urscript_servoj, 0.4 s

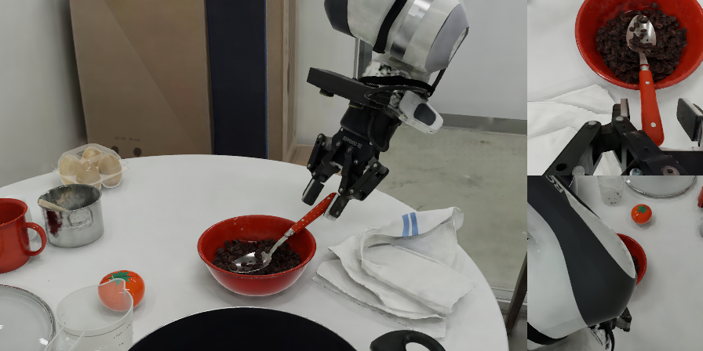R joints -17 48 -21 -97 61 117 38, 572 -249 84, 24 55 -80, 92 -39 1, 46. Camera 210 422 485, 51 -75 -42, -82 -57 0
servoj([-0.2992, 0.8433, -0.3594, -1.6999, 1.0607, 2.0503, 0.6716])
rq_move(115)

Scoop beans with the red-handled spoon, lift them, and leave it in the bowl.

servoj([-0.2964, 0.7104, -0.4262, -1.7394, 0.9833, 1.9574, 0.7218])
rq_move(1)
